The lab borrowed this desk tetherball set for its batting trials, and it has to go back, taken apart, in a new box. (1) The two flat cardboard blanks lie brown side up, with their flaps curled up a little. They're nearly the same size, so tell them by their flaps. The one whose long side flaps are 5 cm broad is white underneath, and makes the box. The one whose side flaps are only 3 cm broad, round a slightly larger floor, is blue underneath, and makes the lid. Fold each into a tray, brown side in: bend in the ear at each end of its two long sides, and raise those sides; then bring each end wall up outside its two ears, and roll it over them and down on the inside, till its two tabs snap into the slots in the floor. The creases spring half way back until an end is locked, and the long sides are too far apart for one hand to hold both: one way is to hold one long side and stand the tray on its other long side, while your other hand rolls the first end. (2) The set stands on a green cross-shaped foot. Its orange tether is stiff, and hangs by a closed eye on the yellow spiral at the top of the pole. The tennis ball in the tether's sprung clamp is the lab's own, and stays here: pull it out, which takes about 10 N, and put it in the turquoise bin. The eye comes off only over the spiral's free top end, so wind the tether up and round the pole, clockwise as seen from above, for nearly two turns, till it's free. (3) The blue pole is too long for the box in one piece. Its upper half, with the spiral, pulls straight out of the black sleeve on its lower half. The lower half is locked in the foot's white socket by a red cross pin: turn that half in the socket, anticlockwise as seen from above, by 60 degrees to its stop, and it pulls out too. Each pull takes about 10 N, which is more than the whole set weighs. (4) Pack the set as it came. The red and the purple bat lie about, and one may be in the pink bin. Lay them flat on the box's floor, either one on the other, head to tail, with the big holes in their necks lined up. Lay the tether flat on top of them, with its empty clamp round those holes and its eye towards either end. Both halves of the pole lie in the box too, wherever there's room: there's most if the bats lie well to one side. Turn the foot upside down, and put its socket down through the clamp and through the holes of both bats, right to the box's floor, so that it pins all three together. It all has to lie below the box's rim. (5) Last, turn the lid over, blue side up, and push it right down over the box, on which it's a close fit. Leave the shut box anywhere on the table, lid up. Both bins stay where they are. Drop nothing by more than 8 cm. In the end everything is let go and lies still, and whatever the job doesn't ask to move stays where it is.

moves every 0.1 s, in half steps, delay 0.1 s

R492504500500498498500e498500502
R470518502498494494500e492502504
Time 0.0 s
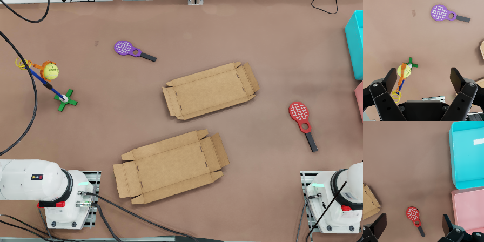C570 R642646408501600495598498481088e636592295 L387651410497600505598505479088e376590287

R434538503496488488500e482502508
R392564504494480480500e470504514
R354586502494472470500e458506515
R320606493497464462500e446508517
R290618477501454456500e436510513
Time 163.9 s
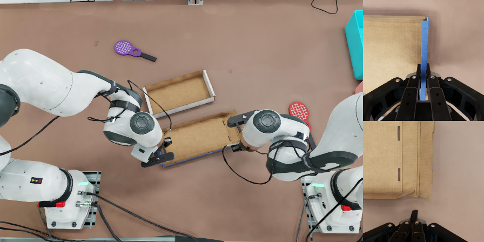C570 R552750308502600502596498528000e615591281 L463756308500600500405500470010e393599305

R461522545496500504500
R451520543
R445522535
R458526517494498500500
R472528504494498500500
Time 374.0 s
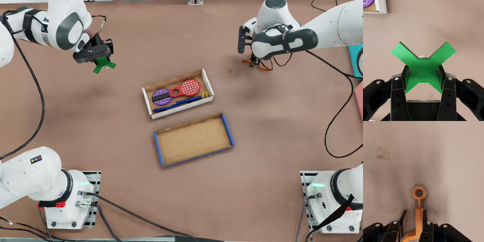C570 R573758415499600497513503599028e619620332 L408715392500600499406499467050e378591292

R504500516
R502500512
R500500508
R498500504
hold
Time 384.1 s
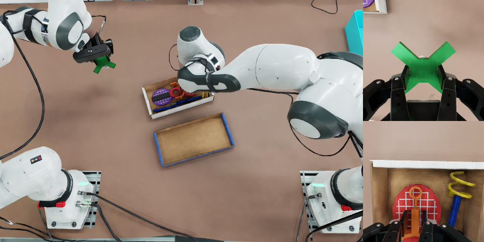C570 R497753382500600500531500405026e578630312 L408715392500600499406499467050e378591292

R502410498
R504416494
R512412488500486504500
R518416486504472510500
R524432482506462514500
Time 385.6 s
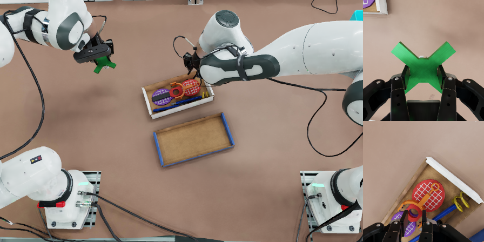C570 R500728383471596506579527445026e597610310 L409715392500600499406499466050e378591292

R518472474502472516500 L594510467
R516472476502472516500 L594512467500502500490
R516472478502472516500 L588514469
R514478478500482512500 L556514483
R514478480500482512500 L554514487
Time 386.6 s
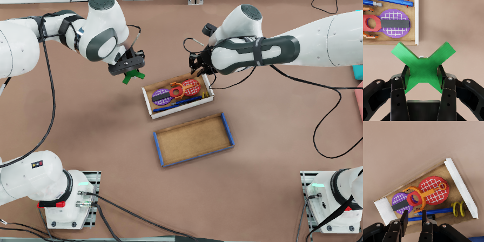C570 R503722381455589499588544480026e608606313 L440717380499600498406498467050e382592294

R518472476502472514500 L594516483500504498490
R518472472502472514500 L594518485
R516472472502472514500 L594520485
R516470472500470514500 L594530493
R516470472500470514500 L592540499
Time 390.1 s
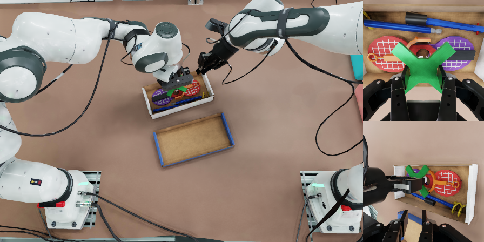C570 R508713377441579481575562524026e618604315 L480743378500600498405499469050e394614325

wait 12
L500502492
L502504488
L502506486
L502506486
L502504488
L502504490
L502504492
L502502492
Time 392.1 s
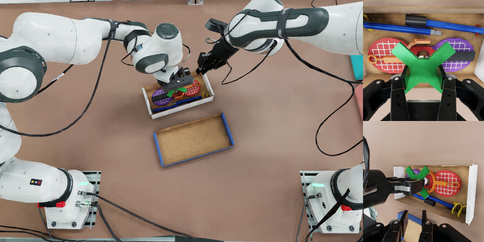C570 R507713377441579481575562524026e618604315 L480744377499600498405499469050e395614325

L502502496
hold
hold
hold
hold
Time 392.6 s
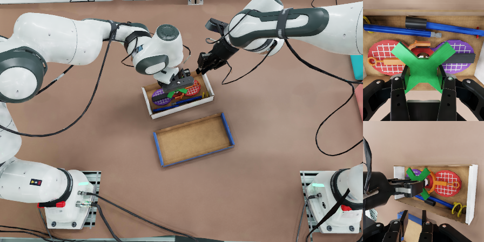C570 R507713377441579481575562524026e618604315 L481744376500600498405499469050e395614325

L498500500
hold
L498504500
L498506500
L498510500
L498512502
L498512502
L500512502
L500514502
L500518502
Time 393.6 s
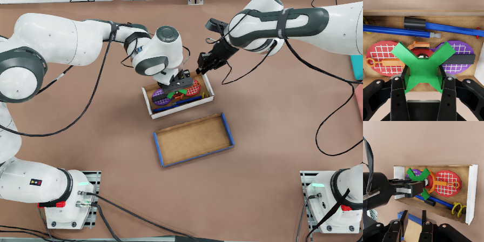C570 R507713377441579481575562524026e618604315 L480745376499600498405499469050e395614325

L502520502
L502520502
L504522502
L506524502
L504526502
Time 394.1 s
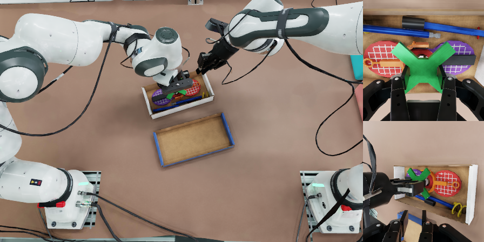C570 R507713377441579481575562524026e618604315 L480746375500600499405499469050e395614325

L502528500
L502530500
L502532500
L502528500
L502528500
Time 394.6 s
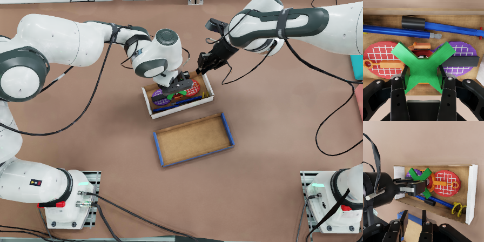C570 R507713377441579481575562524026e618604315 L480748376500600499405499469050e395615326

L502528500
L502528500
L502528500
L502528500
L502528500
L502528500
L502528500
L502528500
L502520500
L502512502
L504504502
L504496504
L504496502
L504496502
L504496502
L504496502
L504496502
L504496502
L504498502
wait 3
L502502496
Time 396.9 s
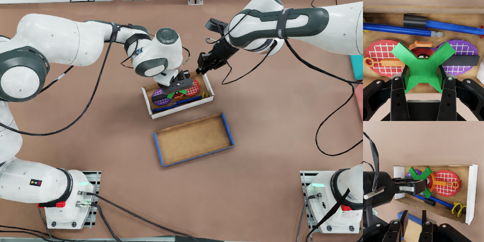C570 R507713377441579481575562524026e618604315 L480747376500600499405499468050e395615326

L502502498
L502504498
hold
L502504500
hold
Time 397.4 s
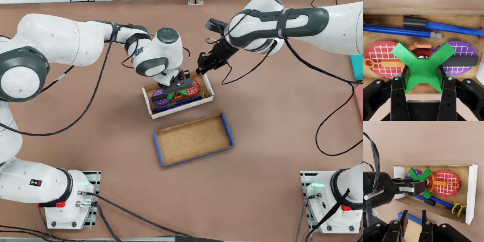C570 R507713377441579481575562524026e618604315 L480747376499600498405499469050e395615326

hold
hold
hold
hold
hold
L498500502
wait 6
L498502502
L498504502
L498504502
L498508502
L498510500
L498514500
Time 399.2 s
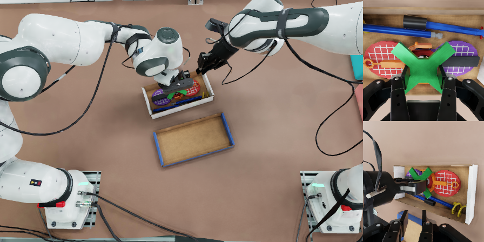C570 R508713377441579481575562524026e618604315 L480748376500600498405499469050e395615326

L498516500
L498520500
L500522500
L500520500
L502516502
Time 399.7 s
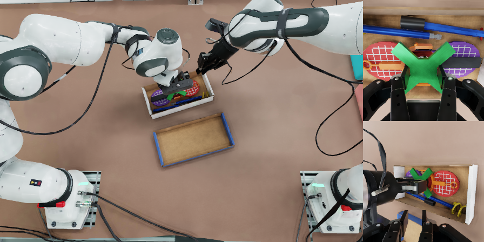C570 R508713377441579481575562524026e618604315 L480749375499600497405498469050e396616327

L504512504
L504512504
L504512504
L504512504
L502512504
L502512504
L502512502
L502512502
L502512502502502498514
L502512502502502498512
L502512502502502498512
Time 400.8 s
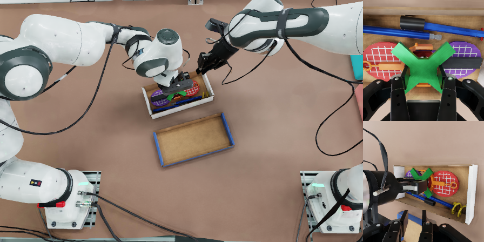C570 R508713377441579481575562524026e618604315 L480750375499600497405498469053e396616327

L502512502502502500505
L500510502
L500504500
hold
L500496502
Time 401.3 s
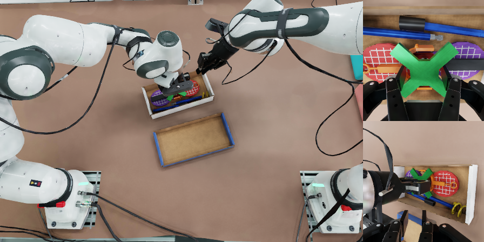C570 R508713377441579481575562524026e618604315 L480752375499600497405499470062e396617328

L500496502
L500496502
hold
L498448498
L498400498
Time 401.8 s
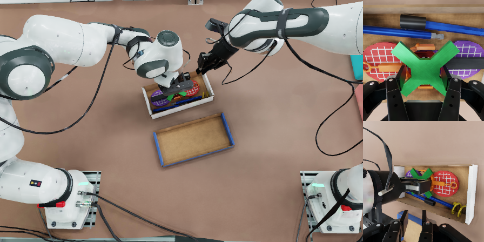C570 R508713377441579481575562524026e618604315 L480751376500600498405499470062e396616327

L487376462
L471364426500500502500
L453400395
L438442379
L430474377500502506500
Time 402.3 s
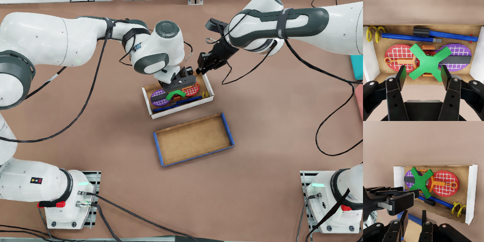C570 R508713377441579481575562524026e618604315 L483733370502600499405501470062e393608318

L439492403
L445498409
L449500409
L451500401500498498500
L455498419
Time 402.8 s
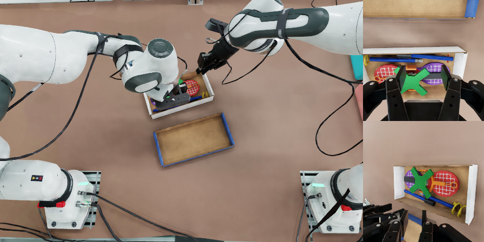C570 R508713377441579481575562524026e618604315 L477732352500600499404500471062e391599306

L449502421
L447506421
L447510413504502502500
L451508429
L449512431506500502500
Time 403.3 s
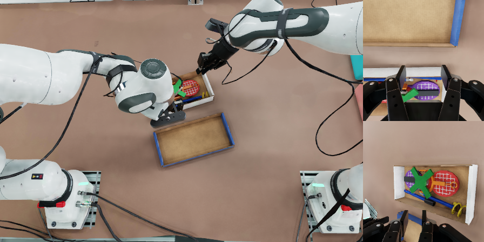C570 R508713377441579481575562524026e618604315 L474734336501600498404500472062e391594295

L449516431506500502500
L447522425
L451520441506500502500
L451522439508500502500
L455524437508500502500
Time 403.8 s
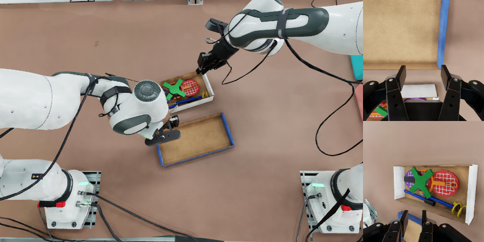C570 R508713377441579481575562524026e618604315 L470737321501600497404500473062e392591284

L455526427506500502500
L459520443506500502500
L462526465508500500500
L468532486508500500500
L472536498506496500500
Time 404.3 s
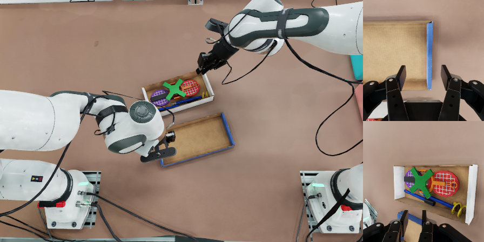C570 R508713377441579481575562524026e618604315 L466742309501600498403500475062e393591278

L480538500502494500500
L488540496498494498500
L492540494494494498500
L494542488492496498500
L498540488494496498500
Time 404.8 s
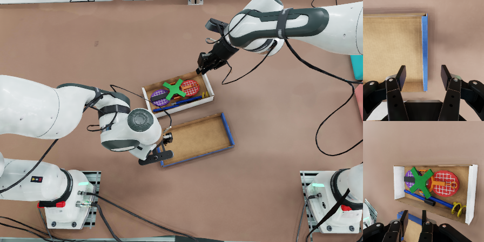C570 R508713377441579481575562524026e618604315 L463748310500600503403500474062e393592287

L502534490496496500500
L504528492
L504522494
L502520498
L502520498
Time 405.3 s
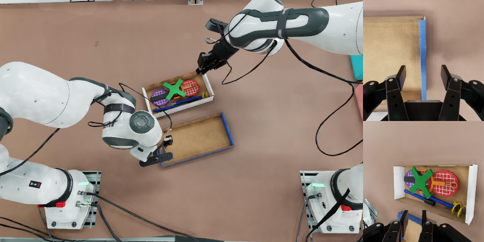C570 R508713377441579481575562524026e618604315 L463753309500600501403500474062e395595295

L500520498
L500516496
L502510496
L502506498
hold
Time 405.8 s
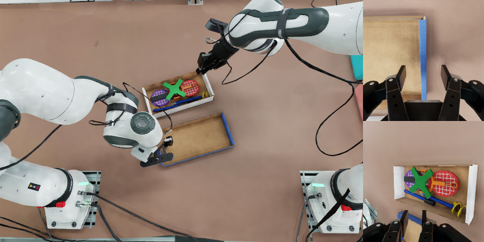C570 R508713377441579481575562524026e618604315 L463756309499600501403500474062e397597298

hold
hold
hold
L498502498
hold
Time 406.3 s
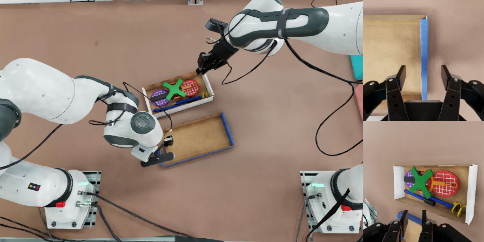C570 R508713377441579481575562524026e618604315 L463756309500600501404500473062e397597298

hold
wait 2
R500500500500500500540 L498500498500500500460
R500500500500500500540 L498500498500500500460
R500500500500500500540 L498500498500500500460
R500500500500500500530 L498500498500500500460
